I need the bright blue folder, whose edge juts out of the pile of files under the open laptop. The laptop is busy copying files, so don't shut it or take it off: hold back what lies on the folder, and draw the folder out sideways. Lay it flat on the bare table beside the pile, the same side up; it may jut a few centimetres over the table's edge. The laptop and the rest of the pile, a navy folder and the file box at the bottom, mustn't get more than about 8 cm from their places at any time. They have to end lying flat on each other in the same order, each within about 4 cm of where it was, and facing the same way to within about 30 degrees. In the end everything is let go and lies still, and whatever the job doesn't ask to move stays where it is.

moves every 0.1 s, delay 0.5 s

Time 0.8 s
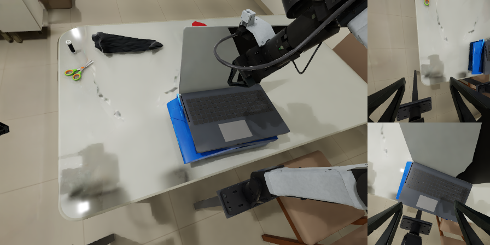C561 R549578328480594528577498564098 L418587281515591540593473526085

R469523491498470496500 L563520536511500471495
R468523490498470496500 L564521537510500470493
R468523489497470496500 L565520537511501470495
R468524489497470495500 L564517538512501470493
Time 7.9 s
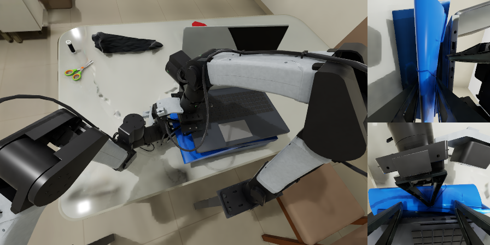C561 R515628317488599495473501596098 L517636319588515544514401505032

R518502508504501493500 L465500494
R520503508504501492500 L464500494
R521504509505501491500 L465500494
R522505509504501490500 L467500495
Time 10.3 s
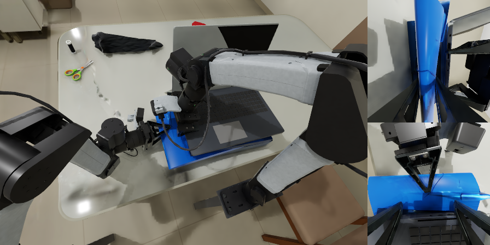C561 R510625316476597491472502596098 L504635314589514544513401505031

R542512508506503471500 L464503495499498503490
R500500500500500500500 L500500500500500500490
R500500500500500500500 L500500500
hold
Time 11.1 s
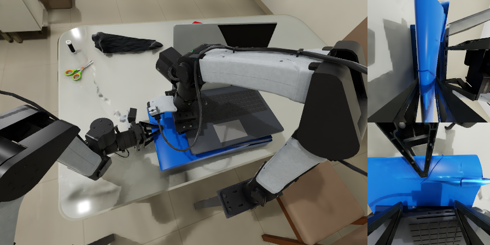C561 R511625317491600498472500596098 L499634313589514543513401505031

R506505500504503477500 L491501502
R510506500506503474500 L489502501499498502490
R518502500505503478500 L483502500499498503490
R523498501504504482500 L477503499498497503490
R525496502502504488500 L472503497498497504490
R529496503501504489500 L466503496498497504490
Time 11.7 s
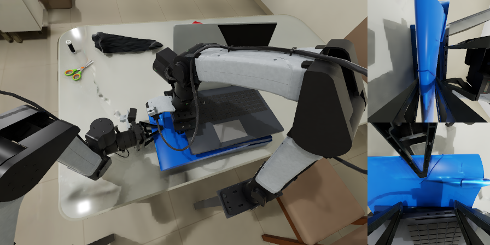C561 R510626318497600499472500596098 L499634313589514543513401505031

R531497503501504489500 L463503495498497504490
R534497504501503489500 L461503495499497504490
R534498503501503489500 L462505495499497504490
R533498502501503489500 L463506494499497504490
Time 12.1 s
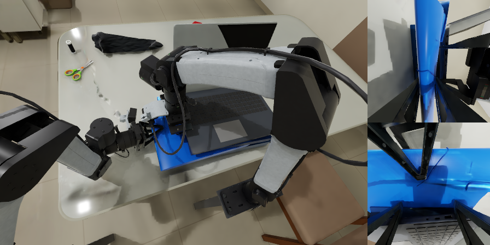C561 R510628318511599503471500596098 L498634313589514543514401505031

R531498501500503490500 L464507494499497504490
R528498501500503490500 L464508493499497504490
R527497500500503491500 L464508493498497504490
R527497500500503491500 L464509493499497505490
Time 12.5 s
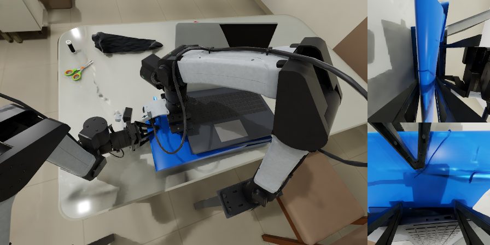C561 R511627319511599504471499596098 L494633312589515542514401505030

R527498500500503491500 L464510492498496505490
R527498500500503491500 L464510492498496505490
R526498500499503491500 L464511492498496505490
R526498499499503491500 L464512492498496505490
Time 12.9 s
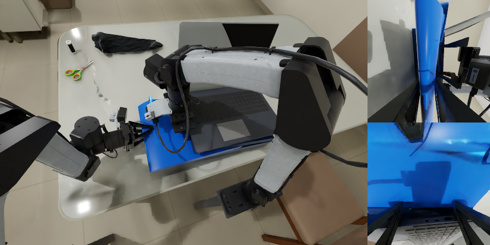C561 R513627320512599505472499596098 L491632311590515542514401505030

R526498499499503491500 L464513491498496505490
R525498499499503491500 L463514491498496505490
R525499498499503492500 L463514491498496506490
R525499497499503492500 L464515491498496506490
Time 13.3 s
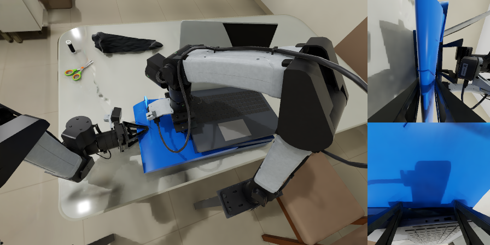C561 R515627320513599505471499596098 L486631310590515541514401505030

R523498497499503493500 L467516491498496506490
R520496498499503494500 L470518491497496506490
R518495498499504494500 L469518490497496507490
R517495498499504494500 L468518489497496507490
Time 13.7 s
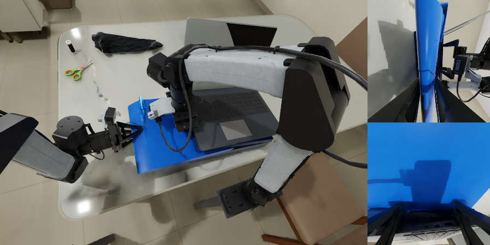C561 R516627321514599506471499596098 L481630309590514541514401505029

R517495498500504495500 L467519488497496507490
R516495498500504495500 L467520488497496506490
R515495498500504495500 L468520488497496506490
R513495498500503495500 L469520488497495506490
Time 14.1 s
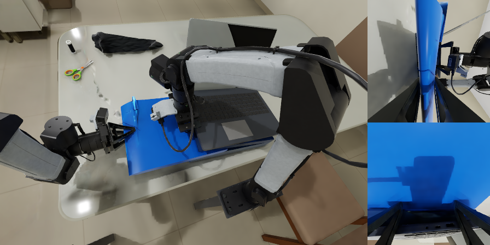C561 R518628321516599505471500596098 L476630308590514541514401505029

R510496498500502496500 L470519488497495506490
R506497498 L470519488497495506490
R501498499 L470519488497495506490
R498499500 L471519488497495506490
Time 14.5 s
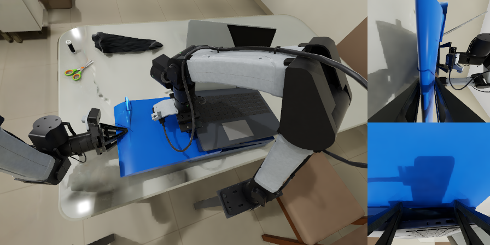C561 R519628321517598505471500596098 L470629306590515541514401505029

R496500500 L472519488497495506490
R495501500 L472518488497495506490
R495501500 L472518488497495506490
R495501500 L472518488497495506490
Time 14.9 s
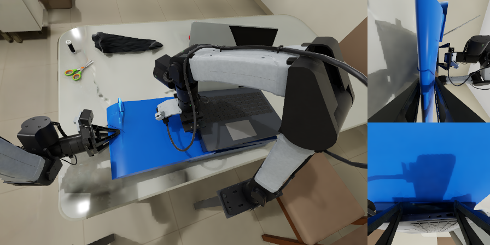C561 R523627320522598504474502597098 L464630304590515541515401505029

R494501500 L474518488497495506490
R495501500 L474518488497495506490
R495502500 L474517489498494506490
R495502500 L475517489498493506490
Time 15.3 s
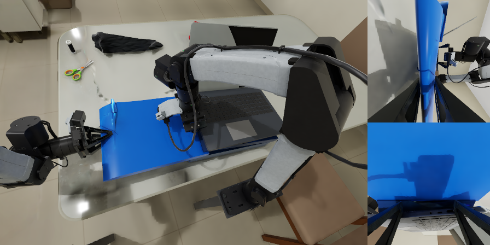C561 R524626320523597504475502597098 L459630303590516541515401505029

R495501501 L474516490498493507490
R494501501 L475515492498492507490
R495501502 L475514493497492507490
R495501502 L478514495498492508490
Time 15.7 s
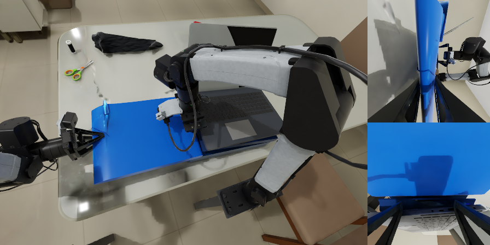C561 R524626320523597504475502597098 L454630301590516540515401505029

R496501502 L480513497498493508490
R496501501 L481513498498493508490
R497500500 L482510500501494509490
L485503499501496505474
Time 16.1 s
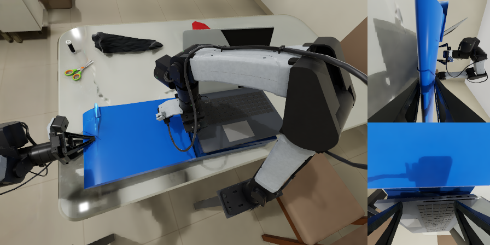C561 R524626320523597504475502597098 L447631298590515542514401505029

L485502497499496504474
L487502497499496504474
L490501498499496504490
L493501499499497503490
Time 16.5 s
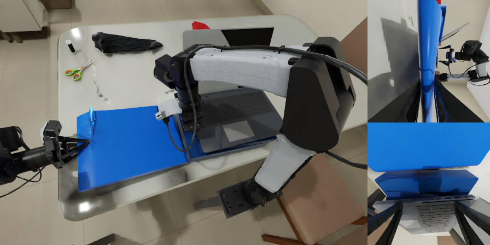C561 R523627321522598505475501597098 L442634296587519545517402507027

L493502500499497503490
L494502500499497503490
L494502500499497503490
L494502500499497503490
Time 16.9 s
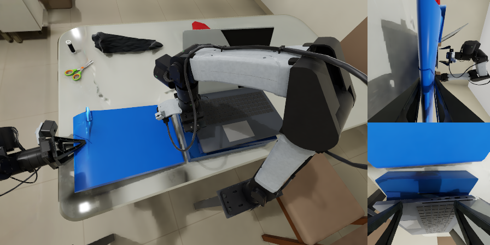C561 R523627321521598504475501597098 L440634296587519546518402507027

L495502500499497503490
L497503500499498503490
L498503500
L499504500
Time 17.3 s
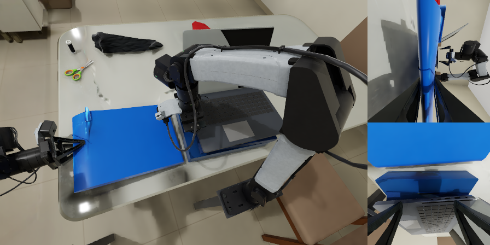C561 R523627321521598504474501597098 L440634296587519546518402507027

L499504500
L499504500
L499504500
L499504500
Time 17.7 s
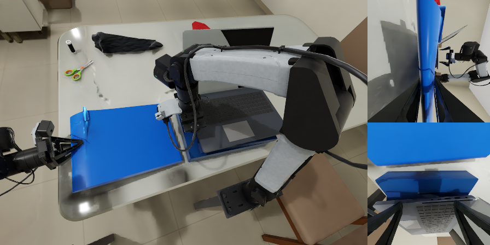C561 R523627321521598504474501597098 L438633296586520547519402507028

L499504500
L500504500
L500504500
L500504500
L500504500
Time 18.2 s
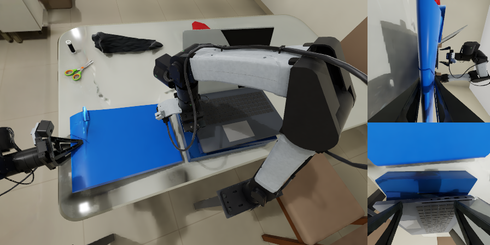C561 R523626321521598505474501597098 L438633296586520548519402507028

L500504500
L500503500
L500503500
L500503500
L500503500
L500503500
R500496500 L500507500498499504514
R499491499 L500510501498499507500
R497481498 L500514501497499510509
R497474496 L508496499502504502500
R497468493 L514487499505507498507
R498466490 L515491499503506500507
R499467488 L517489498503507497512
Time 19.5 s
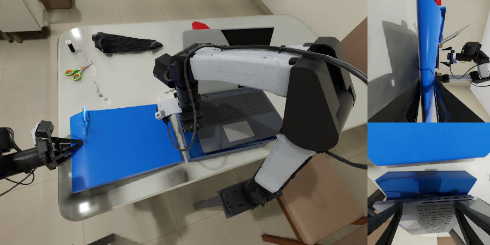C561 R522626321521598505474501597098 L437636296582528549526404511034

R500468489 L516493498502506497508
R502474489 L508494495501506495505
R503479490 L500495492500505494500
R504486491 L488495488500505492500
